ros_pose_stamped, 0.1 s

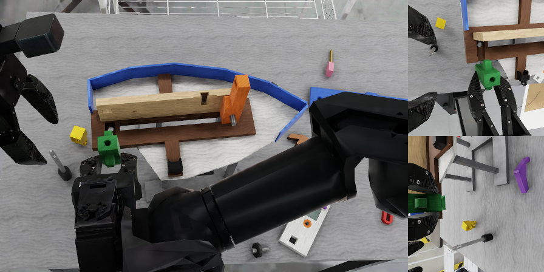R 411 84 192, 69 5 -72, -8 100 0, 30. L 436 179 201, -30 -35 -89, -95 7 29, 80. Camera 153 3 867, 40 -10 -91, -6 -99 8
right_pose: {position: {x: 0.4105, y: 0.0838, z: 0.1918}, orientation: {x: -0.037, y: 0.927, z: 0.013, w: 0.373}}
right_gripper: {position: 0.0297}
left_pose: {position: {x: 0.4362, y: 0.1793, z: 0.2007}, orientation: {x: 0.683, y: -0.691, z: 0.022, w: 0.237}}
left_gripper: {position: 0.0802}

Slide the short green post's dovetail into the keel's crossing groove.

right_pose: {position: {x: 0.4167, y: 0.0843, z: 0.1927}, orientation: {x: -0.037, y: 0.927, z: 0.014, w: 0.374}}
right_gripper: {position: 0.0000}
left_pose: {position: {x: 0.4360, y: 0.1791, z: 0.2007}, orientation: {x: 0.683, y: -0.691, z: 0.022, w: 0.237}}
left_gripper: {position: 0.0803}
